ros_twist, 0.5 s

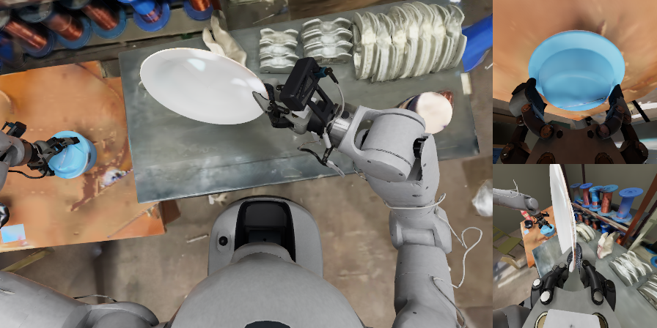R 440 18 369, 42 89 -19, 87 -45 -19, 4. L 342 657 61, 0 -1 -100, 73 -69 0, 119. Camera 303 1 836, 1 8 -100, 0 -100 -8

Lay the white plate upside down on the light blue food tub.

right_twist: {linear: {x: -0.001, y: 0.034, z: 0.002}, angular: {x: -0.14, y: -0.35, z: 0.04}}
right_gripper: {position: 0.000}
left_twist: {linear: {x: 0.001, y: -0.001, z: 0.053}, angular: {x: 0.00, y: 0.00, z: 0.00}}
left_gripper: {position: 0.121}
